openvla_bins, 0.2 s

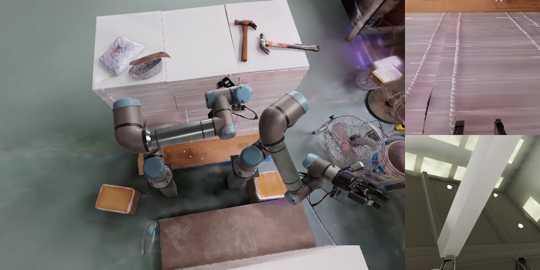R 682 254 860, 59 43 -68, 81 -27 53, 62. L 140 -222 1235, -10 -18 98, -99 11 -8, 33. Camera 2097, 0 -38 -92

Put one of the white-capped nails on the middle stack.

128 128 128 128 128 128 181 115 147 159 123 126 125 93
